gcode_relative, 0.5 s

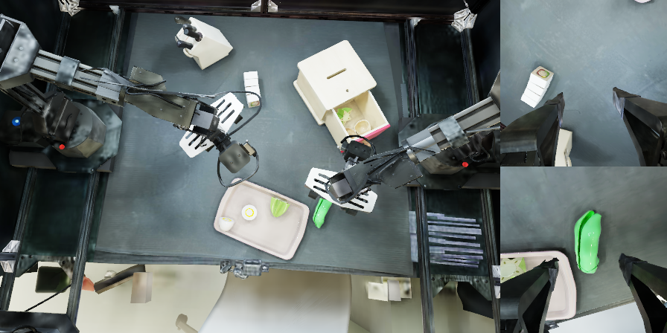R -149 -177 78, 1 -1 -100, -37 -93 0, 54. L -9 77 159, 21 -23 -95, -65 69 -31, 48. Camera -293 6 912, 25 1 -97, 5 -100 0

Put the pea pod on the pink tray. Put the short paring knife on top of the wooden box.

T1 G91 G1 X-0.2 Y0.1 Z-0.5 A0.2 B0.1 C0.0 S53.4
T2 G91 G1 X49.5 Y40.8 Z18.7 A-6.0 B6.4 C18.6 S43.5
